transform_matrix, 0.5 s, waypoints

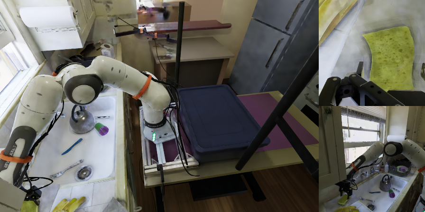R 618 342 33, -8 28 -96, 95 30 1, 88. Camera 49 618 865, -10 -72 -69, -99 14 0
matrix: -0.290 0.954 -0.081 0.618 0.913 0.301 0.276 0.342 0.288 0.006 -0.958 0.033; gripper: 0.088

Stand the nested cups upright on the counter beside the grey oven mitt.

matrix: -0.348 0.931 -0.112 0.579 0.897 0.366 0.247 0.276 0.271 -0.015 -0.963 0.076
